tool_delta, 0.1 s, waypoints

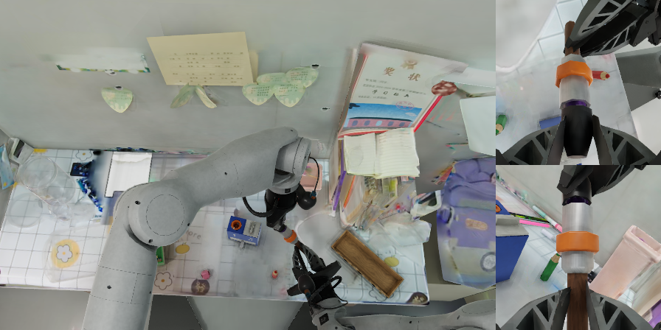R 121 1104 265, -30 26 92, 78 -49 39, 15. L 69 1052 305, -1 94 -34, -36 -32 -88, 23. Camera 1227, -1 91 41, 100 1 0

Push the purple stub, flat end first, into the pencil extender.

R500500500500501500485 L500500500501499500486
